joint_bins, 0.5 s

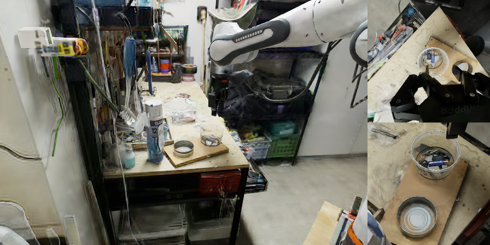R joints -6 6 -2 -104 2 112 -20, 593 -83 184, 1 1 -100, -17 98 1, 60. Camera 85 634 561, 63 -64 -44, -71 -71 1

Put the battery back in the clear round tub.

128 128 128 128 128 128 128 171
